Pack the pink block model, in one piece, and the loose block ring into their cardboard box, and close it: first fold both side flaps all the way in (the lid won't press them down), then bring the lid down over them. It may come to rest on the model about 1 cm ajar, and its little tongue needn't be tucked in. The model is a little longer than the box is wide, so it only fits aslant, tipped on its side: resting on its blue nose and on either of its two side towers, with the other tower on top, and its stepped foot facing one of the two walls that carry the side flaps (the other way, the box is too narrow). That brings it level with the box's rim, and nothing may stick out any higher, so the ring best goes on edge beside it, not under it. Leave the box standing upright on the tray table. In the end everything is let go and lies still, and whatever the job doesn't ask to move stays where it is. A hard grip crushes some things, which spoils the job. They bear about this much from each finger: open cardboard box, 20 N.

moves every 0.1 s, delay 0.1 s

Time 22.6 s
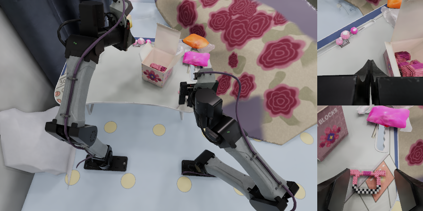C561 R532647351492518598600501508077 L478622391561535571577496436000

R501488494514505510500 L510499499511517497500
R502492497510505507500 L510496497510514498500
R504496499507504504500 L509493495510511499500
R505498500505504503500 L508494494508509499500
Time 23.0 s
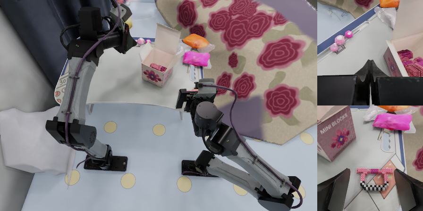C561 R531646349492509599599506508077 L479626392570531565569496428000

R505499500504503502500 L507496494507508499500
R503501499503502501500 L506497495506507499500
R502502498503501501500 L505499495505506500500
R502501498 L504498495505506500500
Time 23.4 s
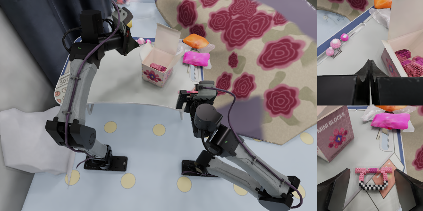C561 R532648349493508599600507507077 L481628392574528562565496424000

R503499499503501501500 L503495495505505500500
R503496499503502501500 L502493495505504500500
R503496500503502501500 L502492495504503500500
R503496500 L501492495504503500500
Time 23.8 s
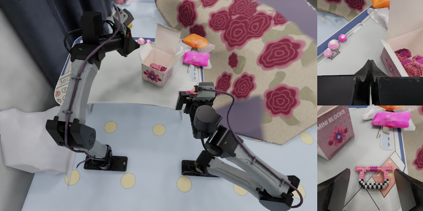C561 R531648349493507600600507507077 L482629392575527560563497423000

R503497500 L501493495504502500500
R503497499 L501494495503502500500
R502497499 L501494496503502501500
L501496498
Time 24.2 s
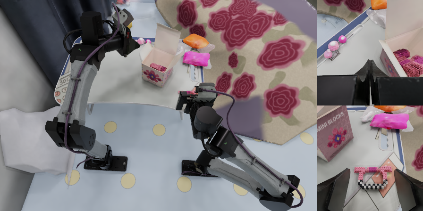C561 R532648349494505600600507505077 L482627391576526560562499422000

L500498499
hold
hold
hold
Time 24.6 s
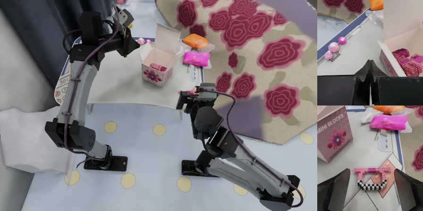C561 R532647349495504600600507505077 L482627391576525559561500421000

R499507500498499498500
R499512501498500497500
R499515501497500496500
R499512501498500497500
R499508500
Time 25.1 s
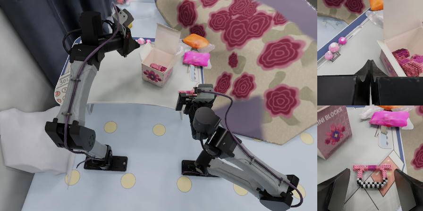C561 R532651349495506600600505505077 L482627391576525560561500421000

R500509500498500498500
R500509500498500498500
R500509501498500498500 L500502500
R500510501498500497500
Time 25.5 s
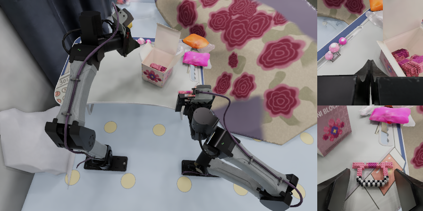C561 R532653349495508600600503505077 L482627390576525559561500421000

R500508500
R500505500
R501503500
R501502500
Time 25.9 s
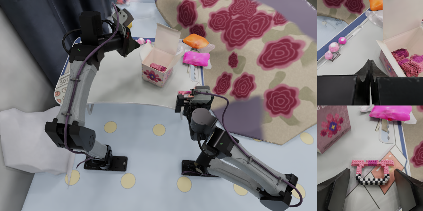C561 R532655349495509599600502505077 L482627390576525559561500421000

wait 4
R500502500499500499490
R500503500499500499490
R500503500499500500473
R500503500499500500478
R500503500499500499480
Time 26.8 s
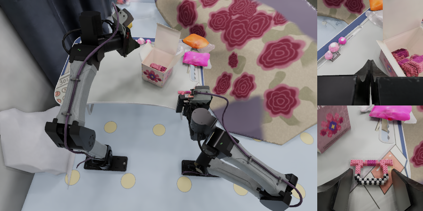C561 R532655349495509599600502505067 L482627390576525559561500421000

R499503500499500499480
R500503500499500500480
R500489500500500502490
R501476500501500503490
R501459499501500505490
R501444499501500507490
R501438499500501507490
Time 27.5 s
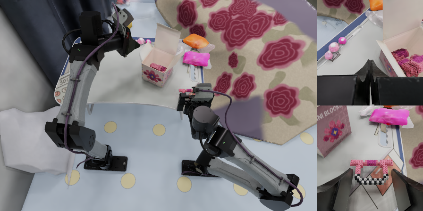C561 R532648349495508600600503505067 L482627390576525559561500421000

R500440499498503506490
R498445505496504505490
R497449510494506505490
R491459517493507504490
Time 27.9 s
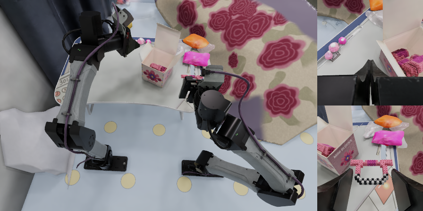C561 R531627350496507600599510503067 L482627390576525559561500421000

R484466523493508504490
R476478524493506502490
R472486525493506500490
R477491519494505499490
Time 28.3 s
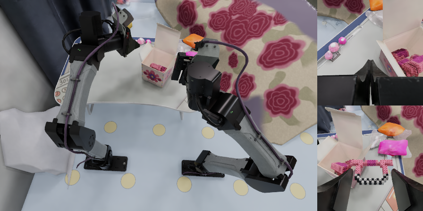C561 R522616359501515599599512497067 L482627390576525559561500421000

R475494518493505498490
R475491517493505498490
R479491515494505498490
R475502515492505496490
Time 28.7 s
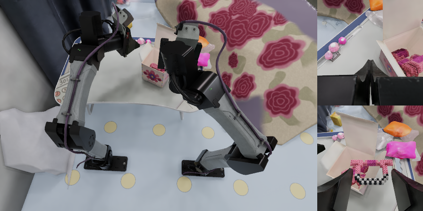C561 R512613367505522597599508493067 L482627390576525559561500421000

R473510514490504494490
R481508510493504496490
R484514509493505496490
R488516506493505496490
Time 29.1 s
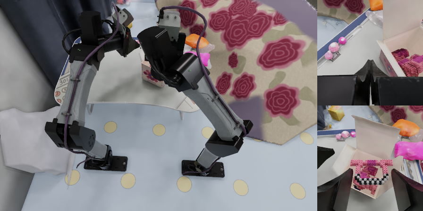C561 R505616371508531595600502491067 L482627390576525560562500421000

R489509506495505498490
R491514505495505498490
R494517503495505497490
R495515503495505498490
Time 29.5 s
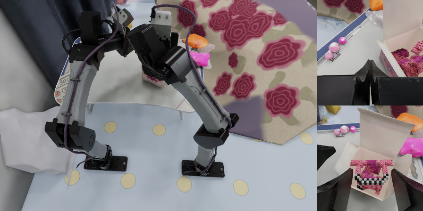C561 R501620374511536593599500488067 L482627390576525560562500421000

R496510502497504498490
R497509502498504499490
R499511501497504498490
R498510501497504499490
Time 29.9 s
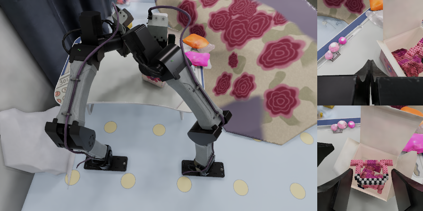C561 R500622374513539591599499486067 L482627390576525560562500421000

R497512502497504498490
R497513502497504498490
R498511502498503498490
R498507502499503499490
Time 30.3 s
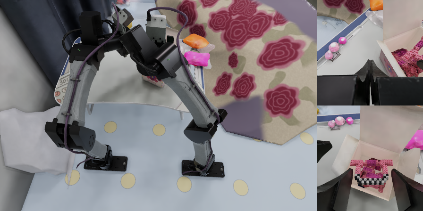C561 R499625374515542589599498484067 L482627390576525560562500421000

R499505502
R499504502
R499503502
R499503502
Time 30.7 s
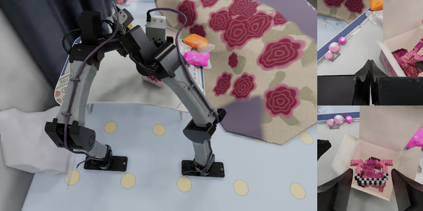C561 R499625374515543589599498484067 L482627390576525560562500421000

R499503502
R499502502
hold
hold
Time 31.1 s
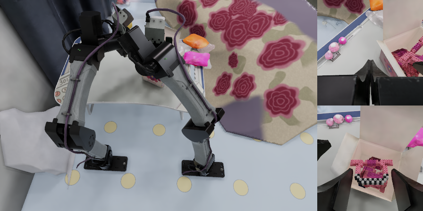C561 R499626375517543589598497483067 L482627390576525560562500421000

hold
hold
hold
hold
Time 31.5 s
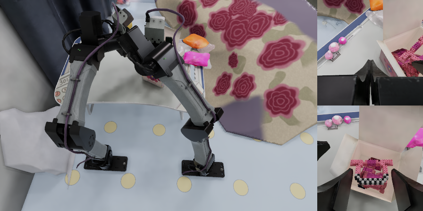C561 R499626375518542589598497482067 L482627390576525560562500421000

hold
R503505504499501497490
R505509507498503495490
R506511508498503495490
R505514510497503494490
R505514509497503494490
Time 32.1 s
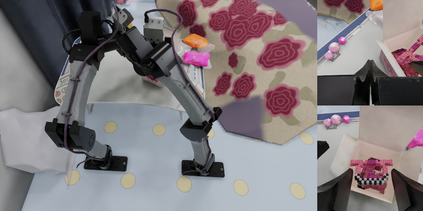C561 R499627375520542588598495481067 L482627390576525560562500421000

R505515510496503495490
R505517511496503494490
R505517511495503494490
R505519511495503494490
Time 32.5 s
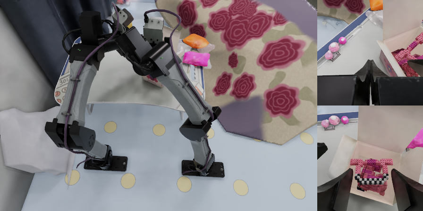C561 R499628376521542588598494479067 L482627390576525560562500421000

R505521511494503493490
R506520509494502493490
R505520508494502493490
R505519507494501494490
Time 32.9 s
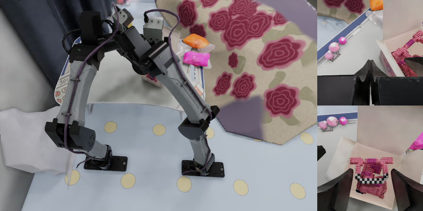C561 R500629377523542588597493478066 L482627390576525560562500421000

R504518507494501494490
R504518507494501494490
R504517506494501494490
R503516505495500495490
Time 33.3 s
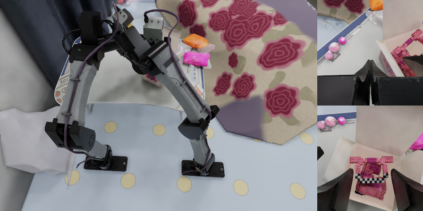C561 R501630379525542587597492476065 L482627390576525560562500421000

R501512502495499496490
R498504499
R498493498501499503484
R499493498502499503484
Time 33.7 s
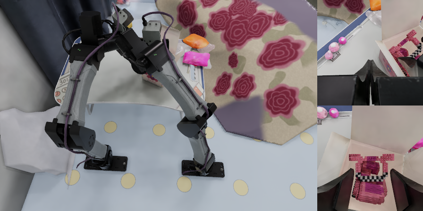C561 R501635380528546584596484477063 L482627390576525560562500421000

R499493498502499502484
R499495499
R500493499502500502490
R500493499502500502490
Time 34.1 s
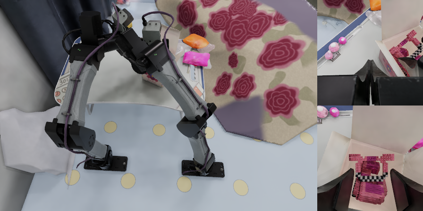C561 R501635379528546584596484477063 L482627390576525560562500421000

R500493499502500503490
R500496499
R500497499
R500497499
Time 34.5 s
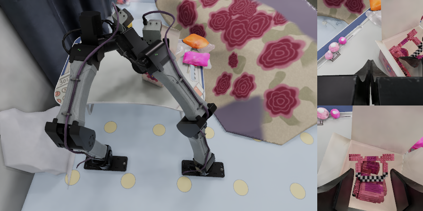C561 R501634379527546585596485477063 L482627390576525560562500421000

R501497500501500501514
R501497500501500501508
R500497500501500501506
R500498499
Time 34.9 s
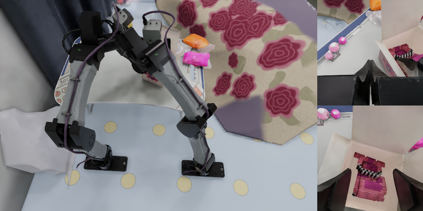C561 R501634380527546585596486477072 L482627390576525560562500421000

R501498499
R501498499
hold
hold
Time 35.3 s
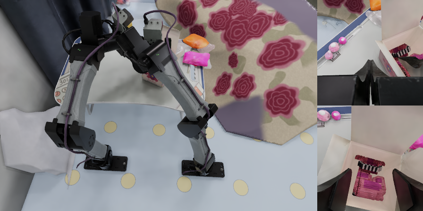C561 R501633379526545585596487477071 L482627390576525560562500421000

R500502501
R500502501
R500502501
R499502501
R499502500
hold
hold
R500502501
R500502501
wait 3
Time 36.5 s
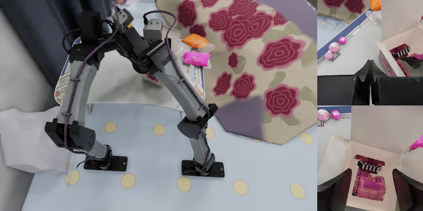C561 R501633379527545585596487477071 L482627390576525560562500421000

hold
R499492498502500503482
R498484496505499506482
R498476492507497509471
R498472489508496510481
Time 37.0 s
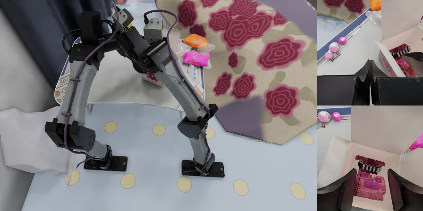C561 R501632379525544586597489477047 L482627390576525560562500421000

R496465482508491510471
R494462478507487510482
R494466477505482508472
R495470479503478506482
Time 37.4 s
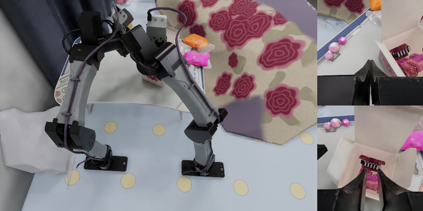C561 R501623374514540591599498486008 L482627390576525560562500421000

R500476485501475505492
R503478491501473505500
R509483496502472504500
R514486501503472504500
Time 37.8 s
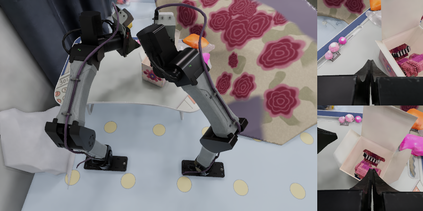C561 R504619369495541591600500505000 L482627390576526560562500421000

R514487501505470504500
R512486501507468505500
R510488500508467504500
R509489499510465504500
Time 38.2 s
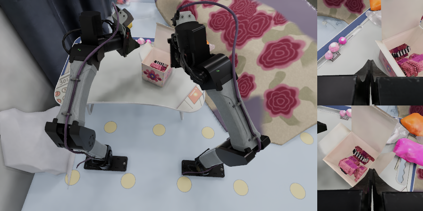C561 R517620370475542587596501527000 L482627390576526560562500421000

R506490496510464503500
R504492493511463503500
R499493489511462504500
R498497486510462504500
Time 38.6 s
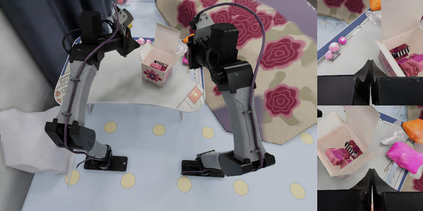C561 R527623371455539580587502549000 L482627390576526560562500421000

R492499486510463505500
R487500487509465505500
R484499487509470505500
R484496490508475505500
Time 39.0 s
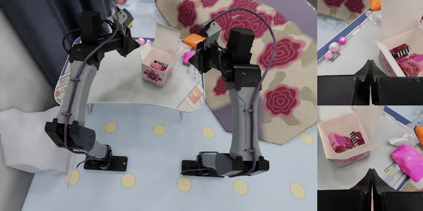C561 R528627370434535567572502569000 L482627390576526560562500421000

R485498494506480504500
R487498497505483504500
R489501501504485504500
R491505503502487504500
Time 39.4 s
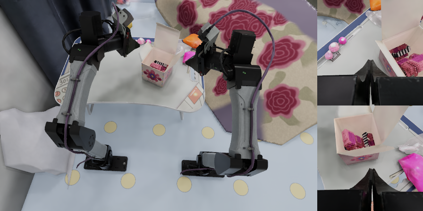C561 R525627368426532559562501578000 L482627390576526560562500421000

R492506503502488504500
R493503502502489504500
R495499501502491504500
R496497501502493503500
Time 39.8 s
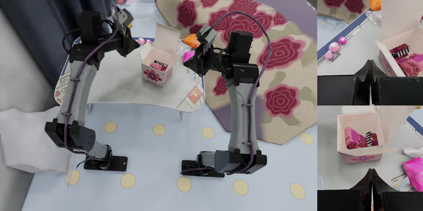C561 R524630369421530553556501583000 L482627391576526560562500421000

R496497501502495503500
R496497501501495503500
R496497501501496503500
R497497500500496502500
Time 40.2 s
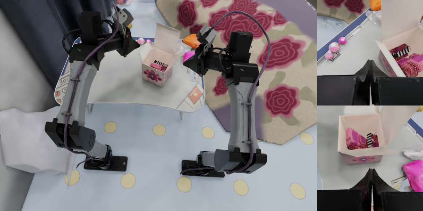C561 R523629369419529551554501584000 L482627391576526560562500421000

R498498500
R499498500
R500497499
R500496498
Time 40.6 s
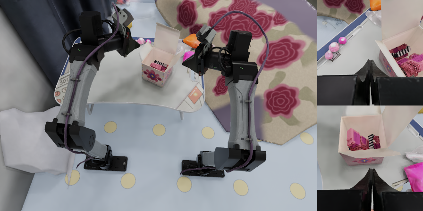C561 R523630370417528549551502586000 L482627391576526560562500421000

R501496499
R500497499
R500498499
hold
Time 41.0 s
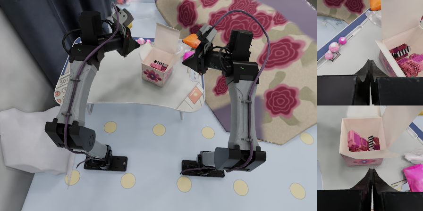C561 R523628370417527549551501586000 L482627391576526560562500421000

hold
R500502499
R500502499
R500502499
